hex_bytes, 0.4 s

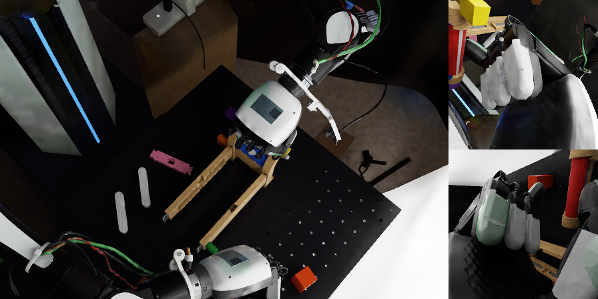R 54 787 69, 24 96 -10, -80 14 -58, 44, tips 38 107 71, 39 38 77, 24 75 5, 40 72 -8, 55 70 -19. L 65 794 381, -27 94 21, -69 -4 -73, 16, tips 18 -93 80, 18 -49 81, 14 -73 18, 31 -73 7, 48 -74 -3. Camera 913, 0 91 41, 100 0 0

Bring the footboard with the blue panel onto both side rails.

80180384D7F18037E2751800800800800800800800800800800800800800800800800800800800800800FFF800800800800800800800800800800800800800800800
